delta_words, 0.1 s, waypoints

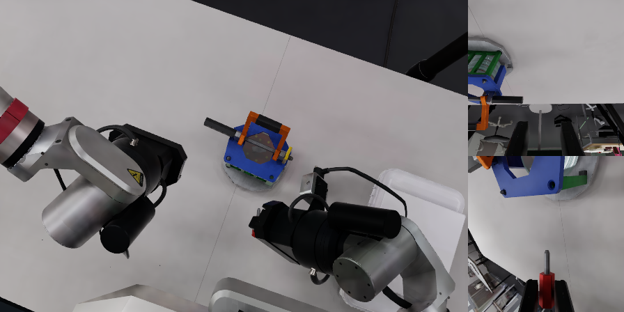R 46 917 22, -60 78 16, 66 61 -44, 15. L -122 869 157, 18 89 43, -93 2 36, 30. Camera 1067, 0 99 16, 100 0 0

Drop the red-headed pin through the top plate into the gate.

R left 5 up 2 away 14 tipnear 13 cw 17 tipleft 12 close 15 L left 1 close 1
